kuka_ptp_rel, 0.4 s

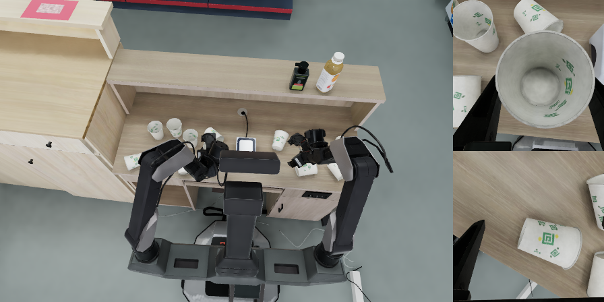R joints 10 105 -44 -13 1 -33, 373 -272 128, 44 13 -89, 58 -79 17, 106. L joints -44 115 -47 -35 41 -22, 377 110 166, 77 3 -64, 4 -100 0, 67. Camera -142 45 1158, 46 0 -89, 2 -100 1

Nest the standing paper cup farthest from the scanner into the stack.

L: PTP_REL {A1 0.08, A2 1.44, A3 -0.37, A4 -1.72, A5 -2.88, A6 3.96}
L: GRIP(56.1)
